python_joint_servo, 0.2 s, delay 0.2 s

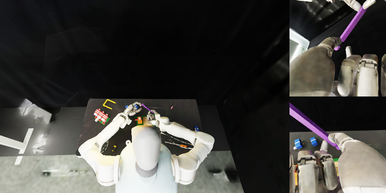R joints 62 -46 7 105 107 -17 23, 513 -60 169, 97 23 -5, 21 -77 60, 8, tips -32 -88 197, -30 -100 197, -18 -76 102, 2 -77 94, 20 -85 82. L joints 45 -43 29 90 -54 -12 8, 518 32 237, 12 -99 -5, 97 13 -20, 22, tips -44 85 194, -44 113 194, -20 77 100, 0 79 94, 18 86 83. Camera -91 25 1366, 54 -2 -84, -2 -100 1
right.servo_j([1.086, -0.805, 0.127, 1.828, 1.861, -0.299, 0.399])
right.gripper.move(0.008)
right.move_thumb(-0.032, -0.088, 0.197)
right.move_index(-0.030, -0.100, 0.197)
right.move_middle(-0.018, -0.076, 0.102)
right.move_ring(0.002, -0.077, 0.094)
right.move_little(0.020, -0.085, 0.082)
left.servo_j([0.786, -0.748, 0.507, 1.563, -0.948, -0.203, 0.134])
left.gripper.move(0.022)
left.move_thumb(-0.044, 0.085, 0.194)
left.move_index(-0.044, 0.113, 0.194)
left.move_middle(-0.020, 0.077, 0.100)
left.move_ring(0.000, 0.079, 0.094)
left.move_little(0.018, 0.086, 0.083)

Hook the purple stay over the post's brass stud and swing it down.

right.servo_j([1.082, -0.798, 0.129, 1.823, 1.869, -0.296, 0.404])
right.gripper.move(0.000)
left.gripper.move(0.023)
left.move_index(-0.043, 0.113, 0.194)
